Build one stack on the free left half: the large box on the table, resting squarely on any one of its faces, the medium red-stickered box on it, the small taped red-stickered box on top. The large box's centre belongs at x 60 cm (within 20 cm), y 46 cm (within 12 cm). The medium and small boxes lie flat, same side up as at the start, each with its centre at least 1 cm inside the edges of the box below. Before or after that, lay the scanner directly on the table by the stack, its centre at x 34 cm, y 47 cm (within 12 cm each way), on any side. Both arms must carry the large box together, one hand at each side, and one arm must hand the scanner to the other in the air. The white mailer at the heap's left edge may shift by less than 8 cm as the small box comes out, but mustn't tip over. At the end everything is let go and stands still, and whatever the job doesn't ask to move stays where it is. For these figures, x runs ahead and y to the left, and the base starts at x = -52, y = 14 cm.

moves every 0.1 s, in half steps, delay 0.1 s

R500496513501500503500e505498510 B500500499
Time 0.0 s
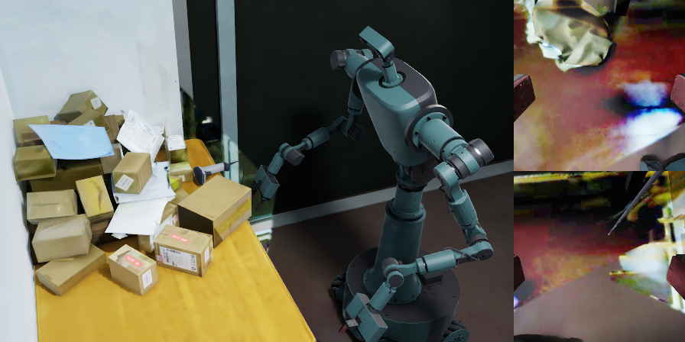C535 R497883749455588484471503596086e597807792 L576888563453587484467500594086e679805593 E500540

R496484543501498509500e517492537 L496498501
R495466587505496516500e533482574 L496498501
R497440619507492523500e547466606
R504410628509486530500e557444633
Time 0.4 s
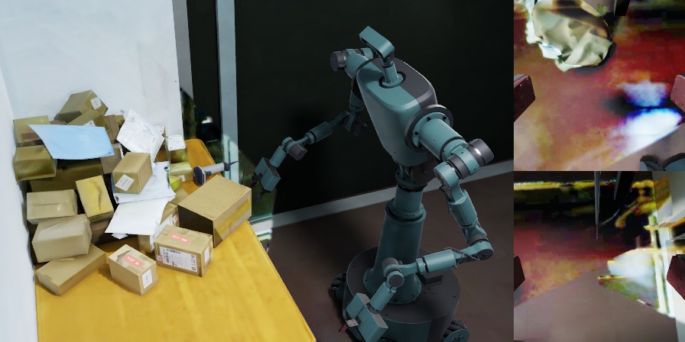C535 R496877763447584485470498595086e601803802 L576888563453587484467500594086e679805593 E500540

R511382615510478533500e559418646
R522356581508466534500e551392652
R534338532505456531500e539368645
R551332481500448525500e518352632
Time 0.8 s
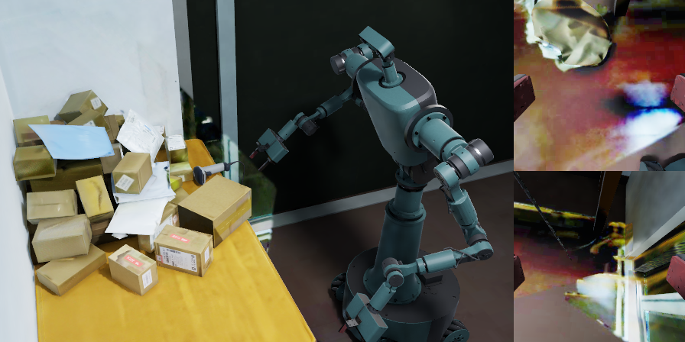C535 R499849784432569477454484587086e612785831 L576888563453587484467500594086e679805593 E500540

R568342434496444520500e495348610
R583358407492444512500e476354587
R592376393488446505500e462368565
R589400401487452500500e456392545
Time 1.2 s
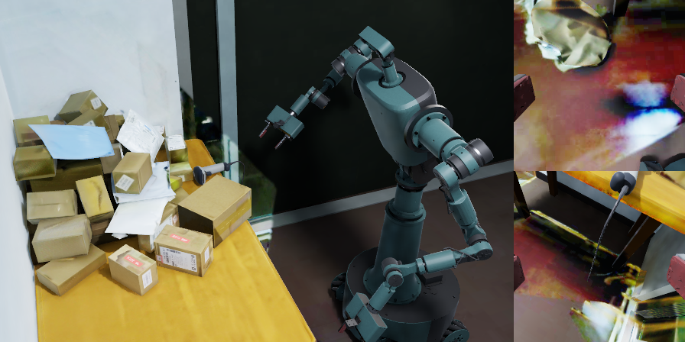C535 R514815769438558447426479564086e612755854 L576888563453587484467500595086e679805593 E500540

R576428422490464499500e464422528
R546460454492480498500e477456513
R518486483498492499500e491484503
R504498495
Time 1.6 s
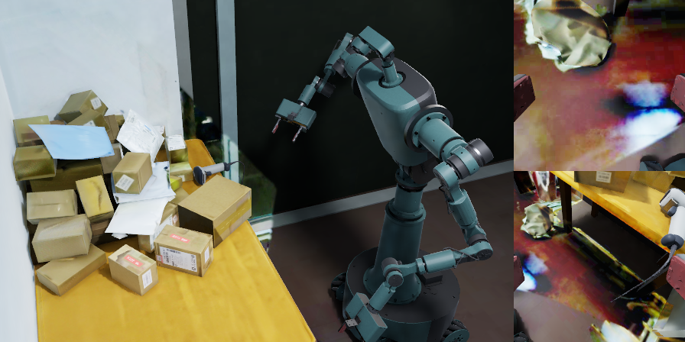C535 R527801755452554431413484547086e605739860 L576888563453587484467500595086e679805593 E500540

hold
hold
hold
R496500505501498503500e497494501
R486498518506494508500e485474506
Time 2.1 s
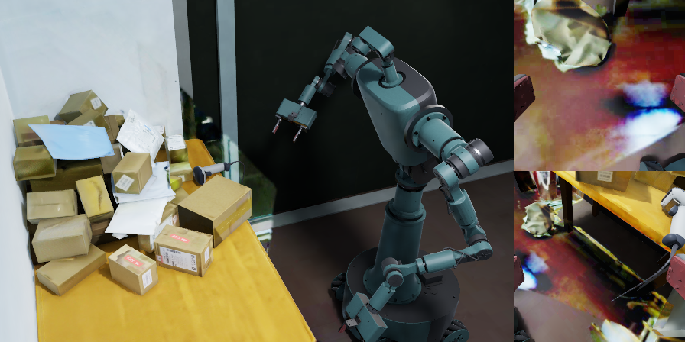C535 R527801755453555431413483546086e604737860 L576888563453587484467500595086e679805593 E500540

R470496532513488513500e467450512
R460490539519478519500e445430514
R452482537524468523500e425412509
R450476526526456523500e405402501
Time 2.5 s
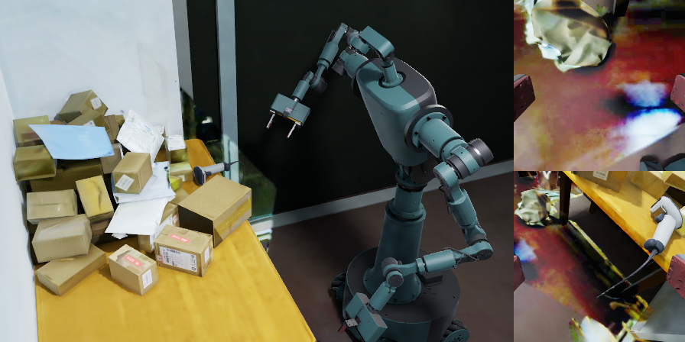C535 R520799762455557431411469533086e595726862 L576888563453587484467500595086e679805593 E500540

R452472505526448523500e387400486
R457470484524440518500e375408472
R473478462523434512500e366422454
R485484443522430509500e362438440
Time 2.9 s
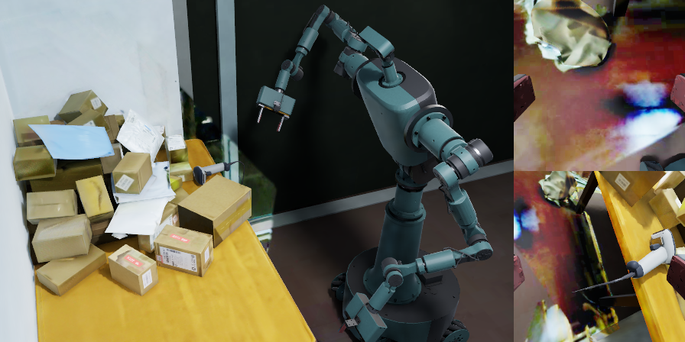C535 R509792761478566428414452482086e568706856 L576888563453587484468500595086e679805593 E500540

R497494432519430500500e360458427
R508498423518432497500e365476416
R517502421516438497500e380496415
R523504423513444494500e395510415
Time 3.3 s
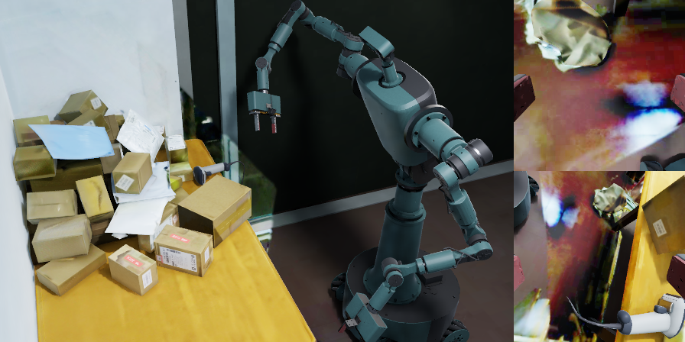C535 R510791744514575435434458437086e541699840 L576888563453587484467500595086e679805593 E500540

R520502431508454494500e414518422
R521504442506462494500e432522432
R516502457506474496500e453520449
R511502474503486497500e474512470
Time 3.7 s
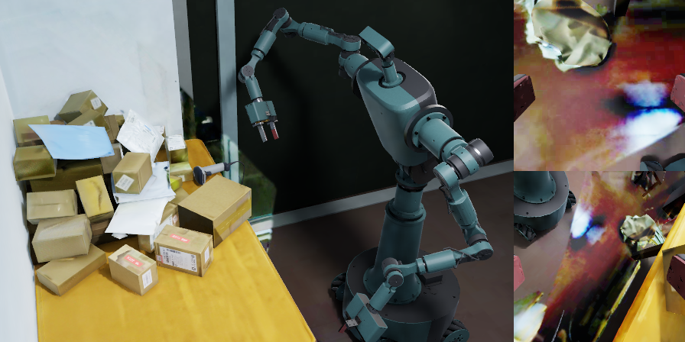C535 R514792733534577446452464420086e526702827 L576888563453587484467500594086e679805593 E500540

R505500491501494498500e491504489
hold
hold
hold
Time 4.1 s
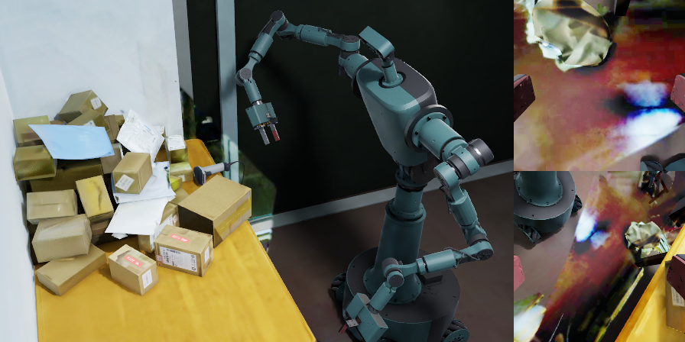C535 R516792730537577448455466417086e523703824 L576888563453587483467500594086e680805592 E500540

hold
L501498498e503498497
L504498495501502503500e511496485
L508496490503506505500e521490469
L513492485502510507500e530484453
L516486482503512509500e538478441
L519480481507514511500e541470427
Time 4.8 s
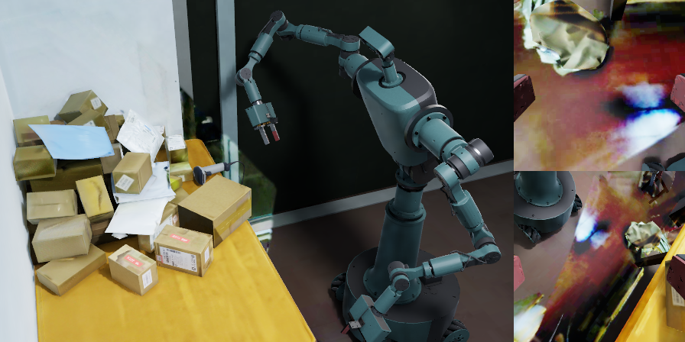C535 R516792730537577448455466417086e523703824 L578886560447584488473496596086e685801583 E500540

L521476486509514511500e543460415
L523468489509516511500e541450406
L521460492513520513500e535440400
L521454501515520511500e529430394
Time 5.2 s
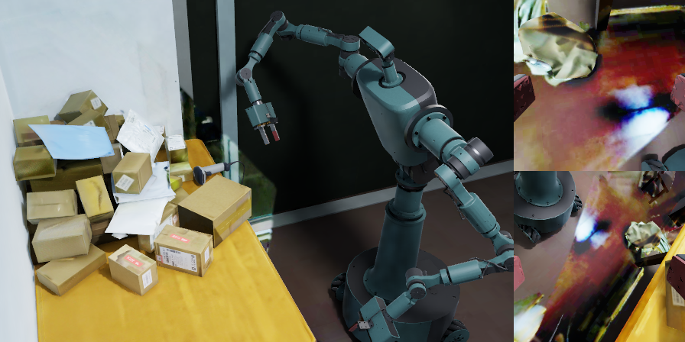C535 R516792730537577448455466417086e523703824 L582878558438578503486486598086e693791564 E500540

L520448509518518510500e517422392
L520442517520518511500e505412390
L520440521523518507500e489406391
L517438531523516506500e474406399
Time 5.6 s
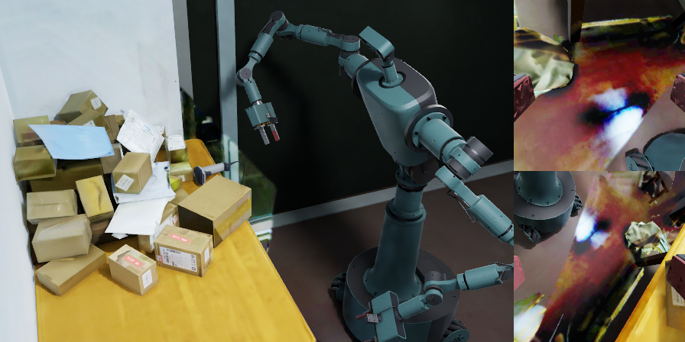C535 R515792730537577448455466417086e523703824 L585866561433571523501471596086e694774541 E500540

L513436536527512502500e458404404
L513440538525512502500e442408414
L510444541525510500500e428412424
L508446545530504493500e410410428
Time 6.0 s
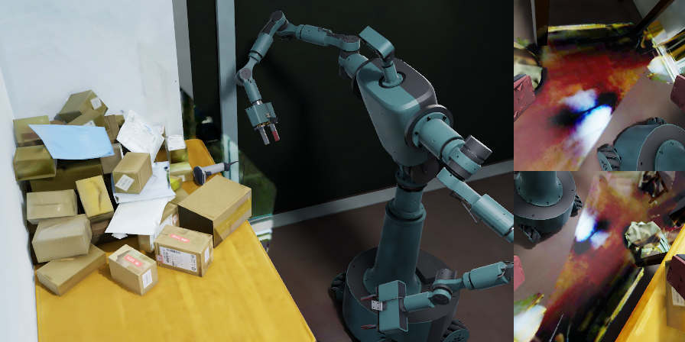C535 R515792730537577448455466417086e523703824 L587854568434564538509456589086e686757525 E500540

L508456540523504493500e405424444
L506466538521500492500e406438459
L507474536518498489500e402448470
L504480533514498488500e406456480
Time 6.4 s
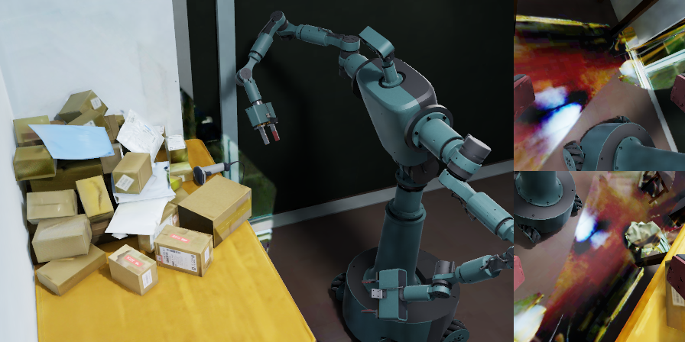C535 R515792730537577448455466417086e523703824 L588844576437559550507440580086e667742514 E500540

L503486528512496489500e415468491
L489478528511496493500e406468497
L486476531511496493500e394464503
L488480525508498494500e388464508
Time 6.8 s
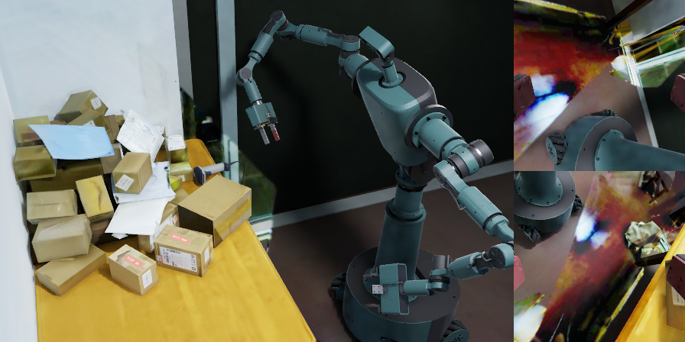C535 R515792731537577448455466417086e523703824 L590843582441560553499433575086e656738510 E500540

L494492513e389466510
L500500506501498498500e389466512
L501500503e389464512
Le389464512
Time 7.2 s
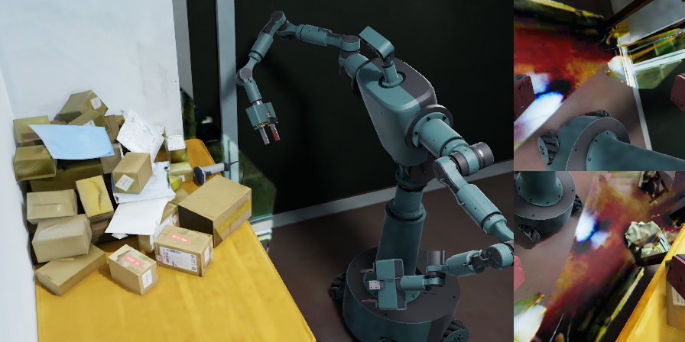C535 R516792731537577448455466417086e523703824 L588842584441560554497432573086e654738510 E500540

Le389464512
Le389464512
Le389464512
L501500496e500496500
L499500483499500497500e498490499
L494502467493498496500e497478497
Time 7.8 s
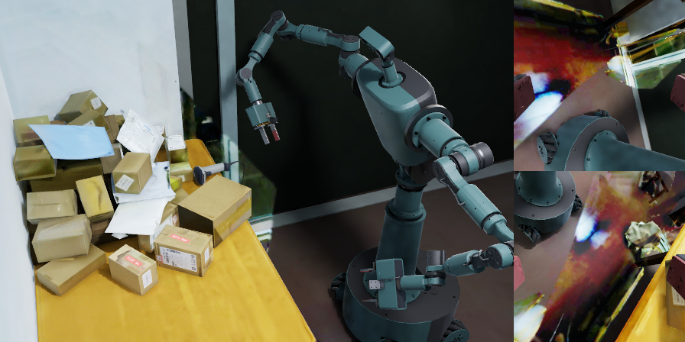C535 R515792731537577448455466417086e523703824 L588841584441560554497432573086e654737510 E500540

L491502451489498496500e495470496
L488498435489498496500e493460496
L483494423485498493500e490450497
L477488410481498494500e487442500
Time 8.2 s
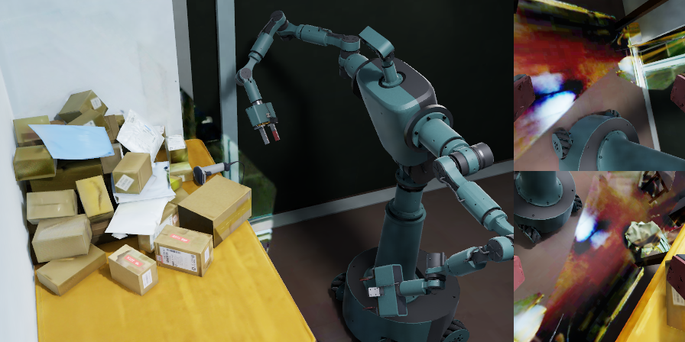C535 R516792731537577448455466417086e523703824 L586841572443566548493438578086e653730509 E500540

L470478404479498493500e480434502
L467472401477500493500e471428505
L471474402476502490500e463428509
L454460403475502492500e460424514
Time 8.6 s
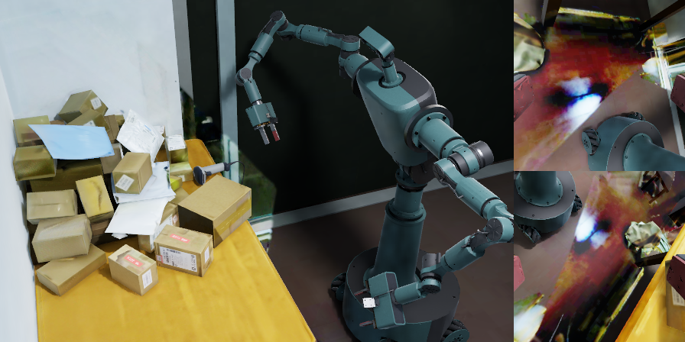C535 R515792730537577448455466417086e523703824 L579836552446576536489451587086e648716510 E500540

L444448414473502493500e453424520
L433438423470504494500e446422529
L421432440474504496500e440426535
L409426464473508498500e433430543
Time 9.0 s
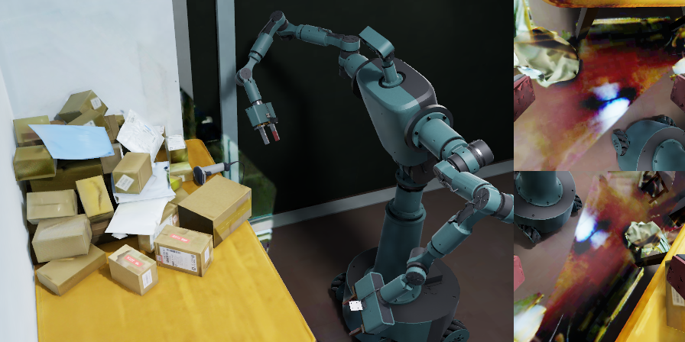C535 R515792730537577448455466417086e523703824 L565824534450584521488470595086e638700515 E500540

L403426489473508498500e431436549
L395428518477510499500e425444555
L391432548479512499500e420450564
L392440580481514500500e418460570
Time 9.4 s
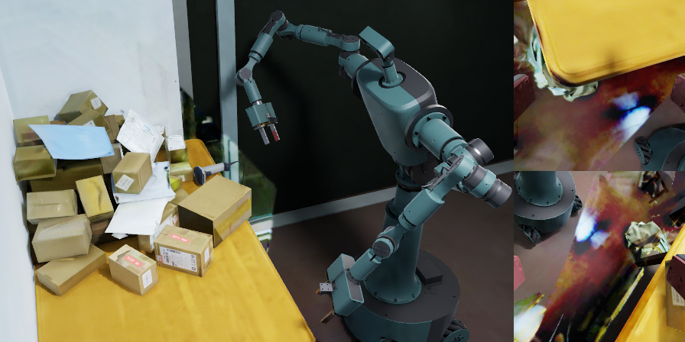C535 R515792730537577448455466417086e523703824 L543808533452587508495488599086e622686528 E500540

L400452612485516501500e419470572
L407460642489518503500e453502541
L410464692495518503500e455516534
L436480706497520501500e468534508
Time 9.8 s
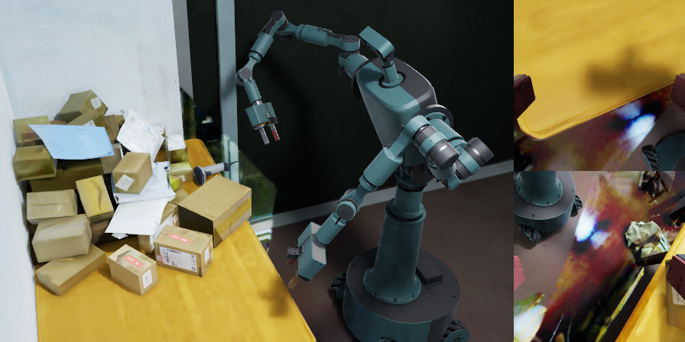C535 R515792731537577448455466417086e523703824 L522797559450587505506497600086e600675554 E500540

L462492711500520500500e476552475
L487498721504522499500e480566445
L511504724509522497500e477580417
L536508726510520495500e466592396
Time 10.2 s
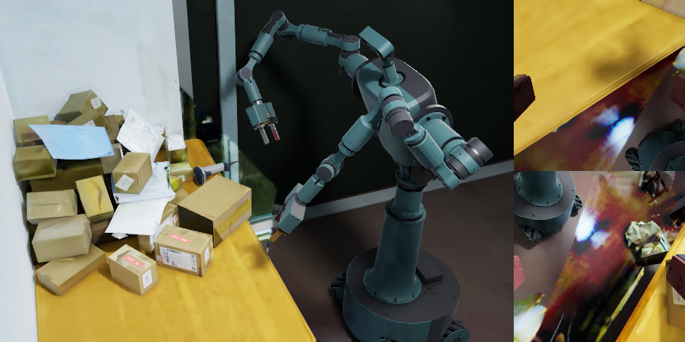C535 R515792731537577448455466418086e523703824 L515795606452586515523495597086e589672586 E500540

L558508721513518494500e455604380
L577506710515520492500e440616356
L590504695516518490500e425628337
L602500678516514489500e407640327
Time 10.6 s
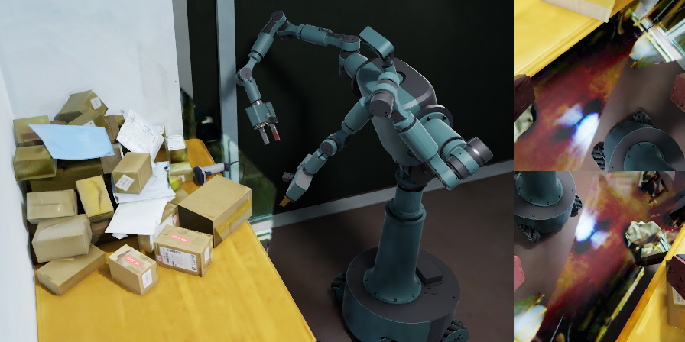C535 R515792731537577448455466418086e523703824 L528796653460586531534483592086e590672609 E500540

L606494659516516490500e390652315
L608492640515510486500e372664307
L602488620513512487500e356676302
L592486597512510489500e341686297
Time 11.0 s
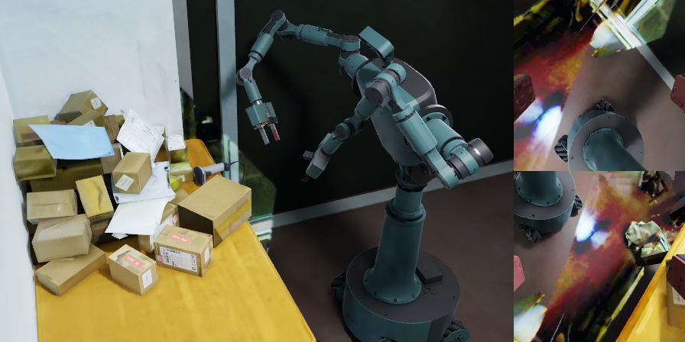C535 R515792731537577448455466418086e523703824 L551794686471585545541469586086e596672622 E500540

L580486579511508491500e329696295
L565488559509504492500e319702294
L548490541506504494500e310708289
L500500500500500500500
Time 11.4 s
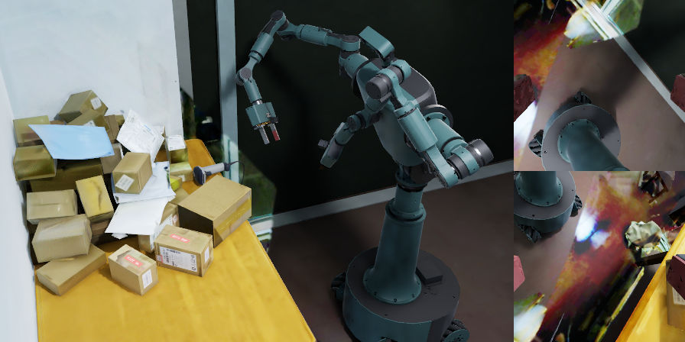C535 R515792731537577448455466418086e523703824 L564791700478582552543460581086e599671627 E500540

L500500500
hold
hold
hold
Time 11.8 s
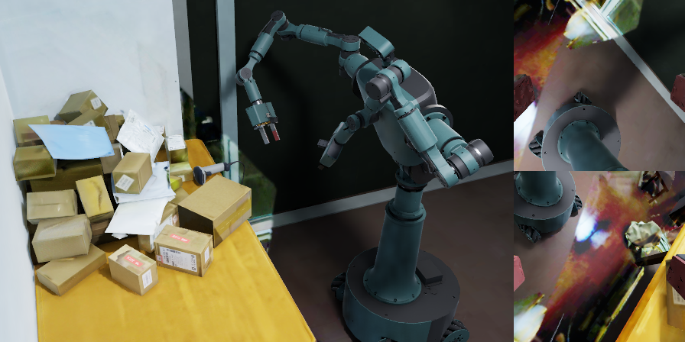C535 R515792731537577448455466418086e523703824 L564791700478583552543461581086e599672626 E500540

hold
Le499500497
L504500501501500498500e496502494
L508502501501502496500e492502491
L510502501502502494500e488504486
L512502502500502494500e488504486
L515502501500504494500e487506483
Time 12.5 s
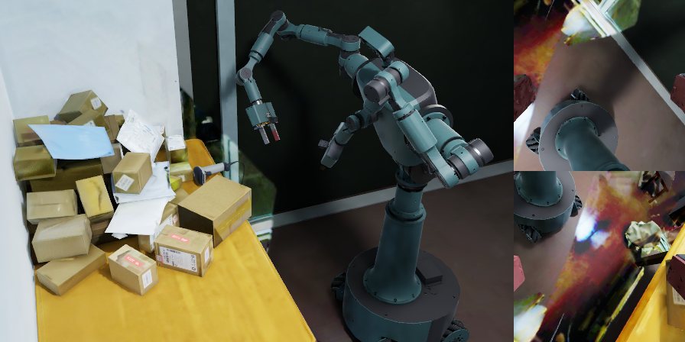C535 R515792731537577448455466418086e523703824 L566792700481583552542459581086e597672624 E500540

L516502501501504492500e482508477
L516502501501504492500e479510474
L517502499501504492500e478512472
L515502499500504494500e476514469
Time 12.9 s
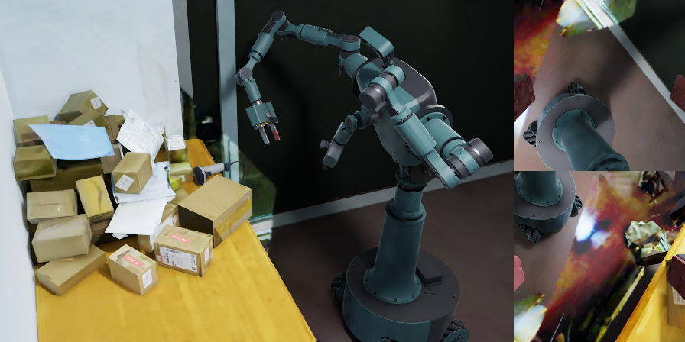C535 R515792731537577448455466418086e523703824 L568792700487584553542456580086e593674620 E500540

L515502499500504494500e474516469
L513502498499506496500e473520466
L509500497501502496500e473520466
L508500496501502496500e474522464
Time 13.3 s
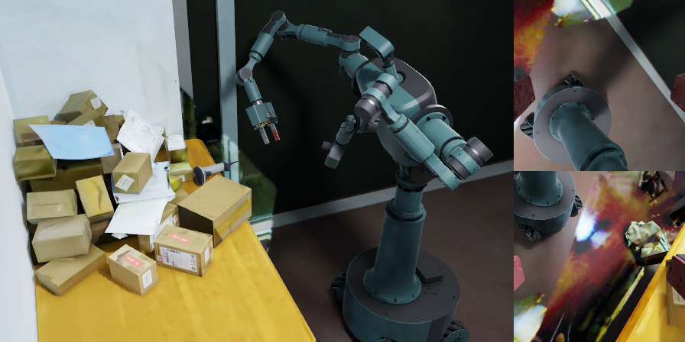C535 R515792731537577448455466418086e523703824 L572792699492584553541454579086e588678613 E500540

L505502497e474526464
L503500499503500497500e474528464
Le476530465
L498498499504498499500e478530465
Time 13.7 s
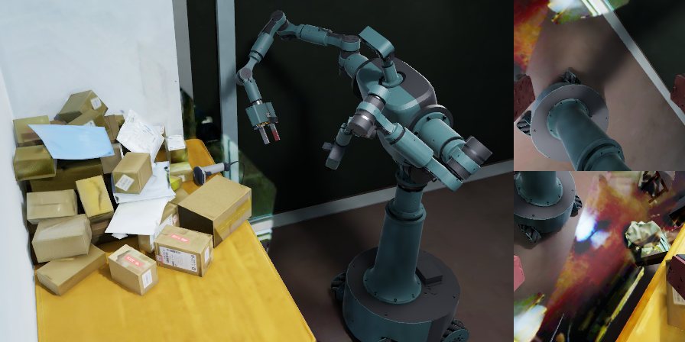C535 R515792731537577448455466418086e523703824 L572792698494584554540452578086e582684604 E500540

L495498503506496500500e478532465
L493498502508496502500e480534466
L492496504508496502500e483532467
L490494505507498504500e485532470
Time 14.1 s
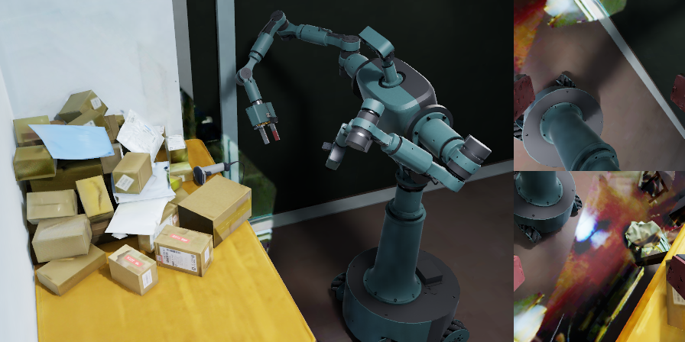C535 R515792731537577448455466418086e523703824 L571792699492581558538449577086e578690598 E500540

L491494503508494502500e487532470
L491492503508494502500e488530473
L492492506510496503500e489528475
L492494506510496503500e490526478
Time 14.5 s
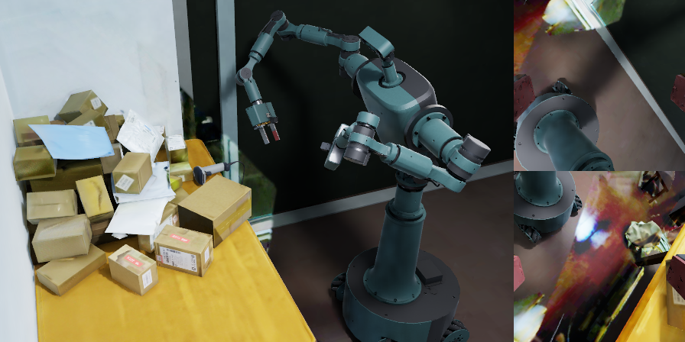C535 R515792731537577448455466418086e523703824 L569790700488578562536445576086e575697592 E500540

L492492504508496502500e494524481
L493494502506496500500e495520484
L494494504506496502500e495516488
L497496503e498512493
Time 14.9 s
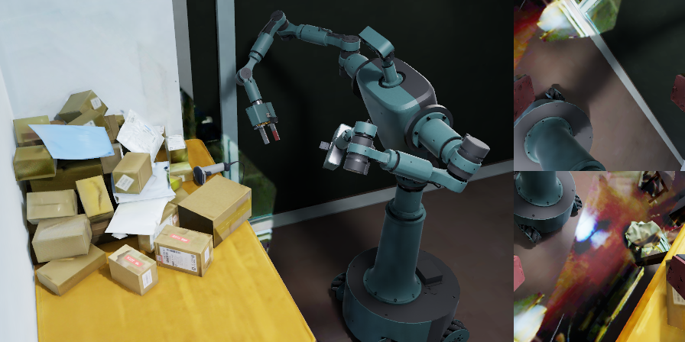C535 R515792731537577448455466418086e523703824 L567789700485574565534442574086e574701588 E500540

Le499506496
Le501502498
hold
hold
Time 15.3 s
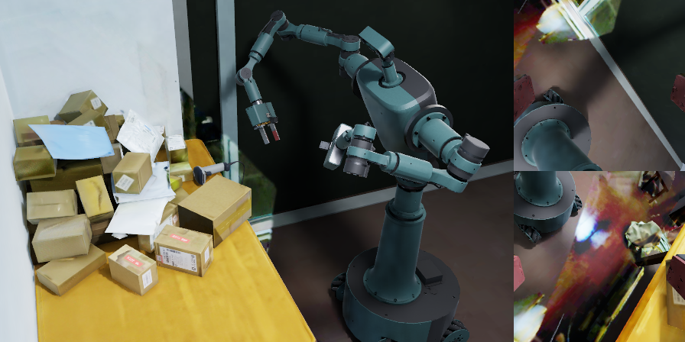C535 R515792731537577448455466418086e523703824 L567789701484574566534441574086e573703587 E500540

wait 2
B504503499
B509505498
B513508497
B515509497
B516510496
B516510496
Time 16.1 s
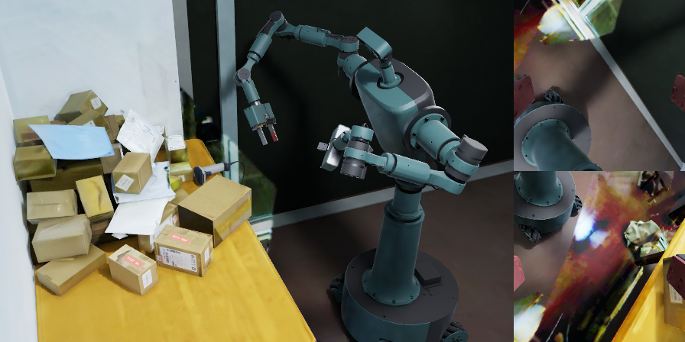C535 R513792729537577448455466418086e522703822 L565789698485574566534441573086e571703585 E500540

B516510496
B516510496
B516510496
B516510496
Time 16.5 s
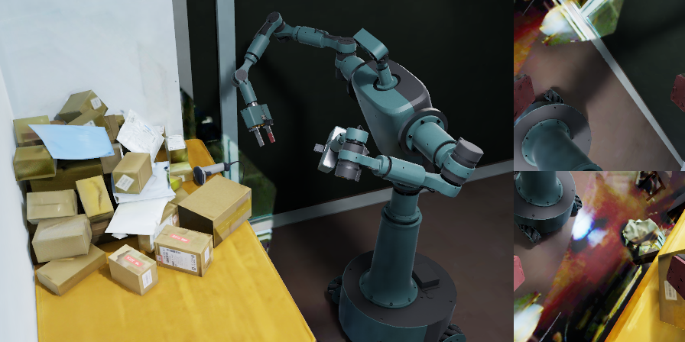C535 R510792726536577447454466418086e519703819 L561789695485574566535441573086e566703582 E500540

B516510496
B516510496
B516510496
B516510496
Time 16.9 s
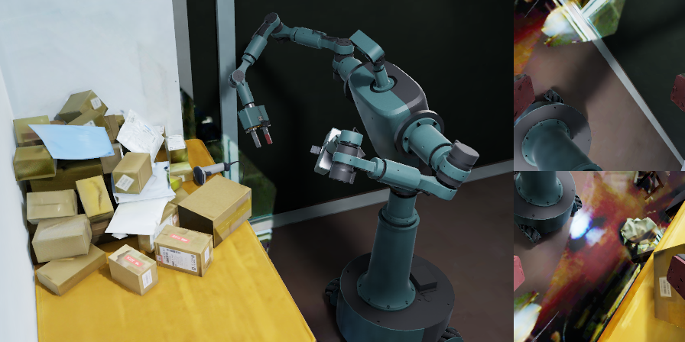C535 R507792724536577447453466418086e517703817 L558789692486574566535441573086e562703579 E500540

B516509496
B516509496
B516510496
B516510496
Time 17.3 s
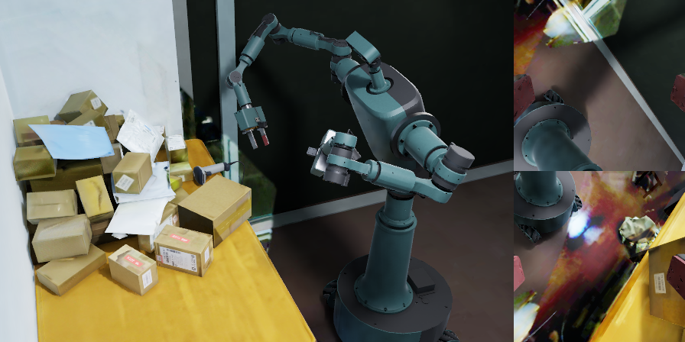C535 R504792722536577447453466419086e515703815 L555789690486574566536441573086e558703576 E500540

B516510497
B516510497
B516510496
B516510496
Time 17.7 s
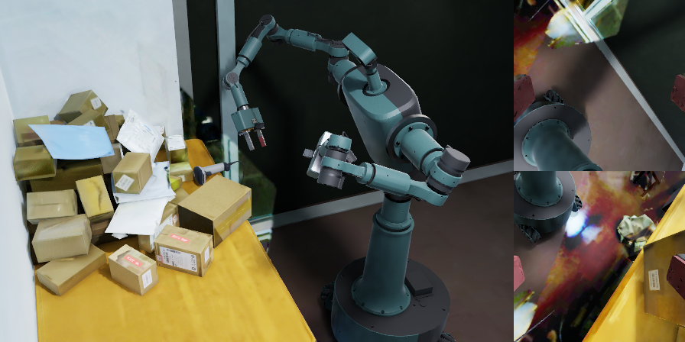C535 R501792719535577447452466419086e512703812 L552789687487574566536441572086e554703573 E500540

B517510496
B517510496
B517510496
B516510496
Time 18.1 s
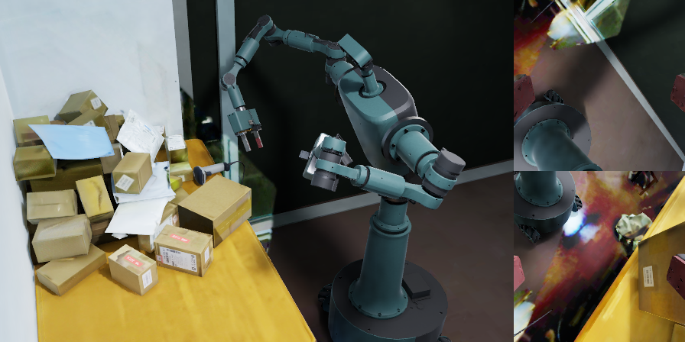C535 R498792716535577446451466420086e510703809 L548789684487574566537441572086e550703570 E500540

B516510496
B516510496
B516510496
B516510496
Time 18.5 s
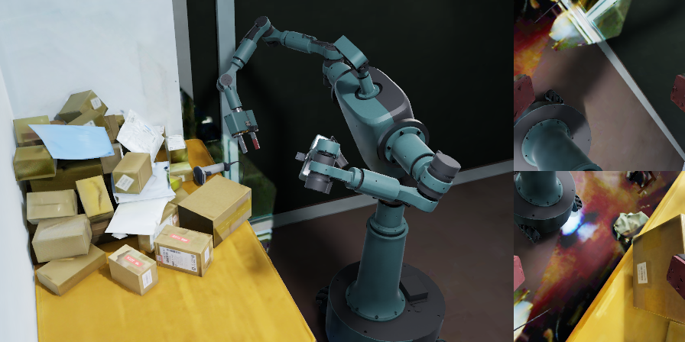C535 R494792714534577446451466420086e507703807 L544789681488574567537441572086e545703567 E500540

B516510496
B516510496
B516510496
B516510496
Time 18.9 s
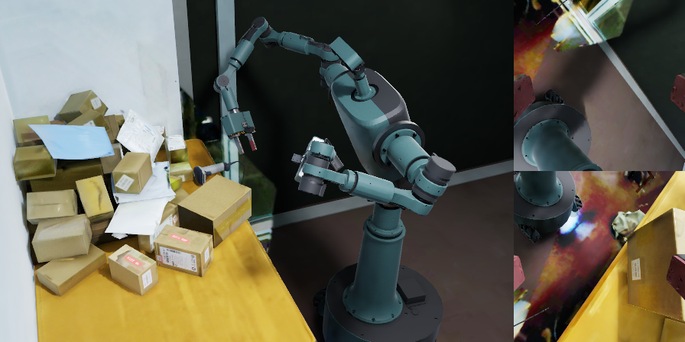C535 R491792711534577446450466420086e504703804 L541789678488574567538441572086e540703564 E500540

B516510496
B516510496
B516510497
B516510497
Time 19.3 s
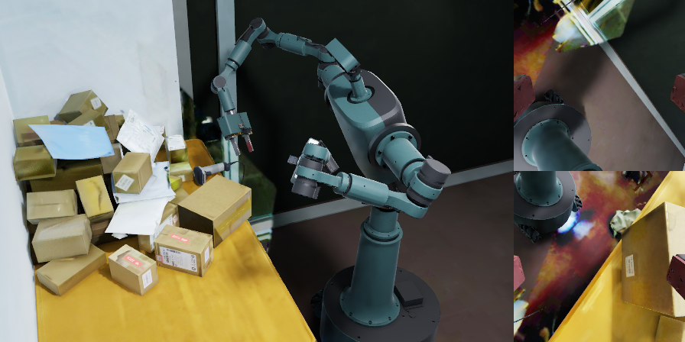C535 R488792709533577446450466421086e502703802 L538789675489574567538441571086e537703562 E500540

B516510496
B516510496
B516510496
B516510496
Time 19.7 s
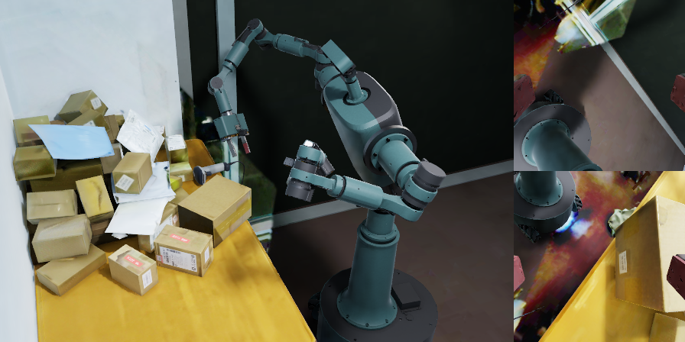C535 R485792707533577445449466421086e500703799 L534789673489574567539441571086e532703559 E500540

B516510496
B516510496
B516510496
B516510496
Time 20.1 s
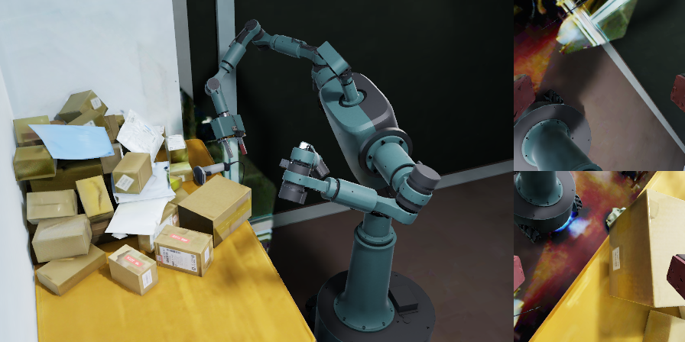C535 R482792704533577445448466421086e497703797 L531789670490574567539441571086e528703557 E500540

B516509496
B516509496
B516510496
B516510496
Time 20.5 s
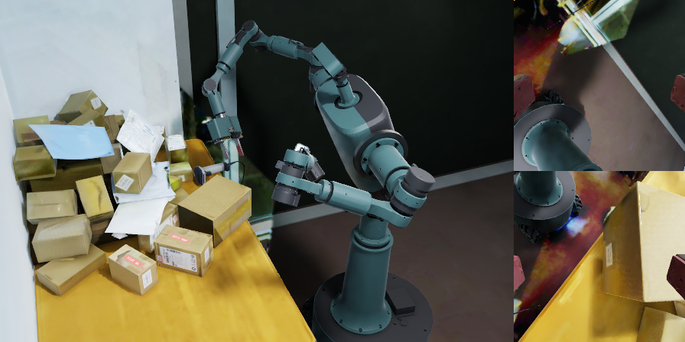C535 R478792702532577445448466422086e494703794 L527789667490574567540441570086e523703554 E500540

B516510496
B516510497
B516510497
B516510496
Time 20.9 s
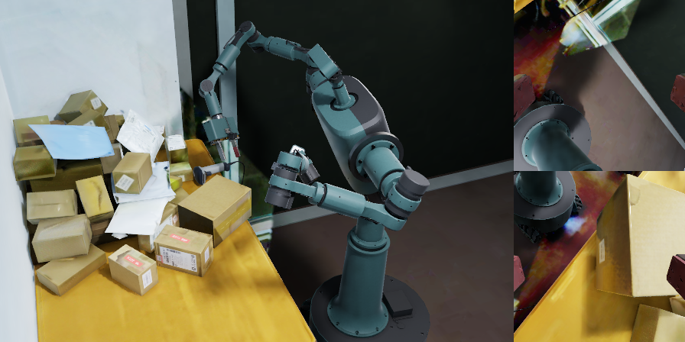C535 R475792700532577445447466422086e492703792 L524789665491574567541441570086e519703551 E500540

B516510496
B516510496
B516510496
B516510496
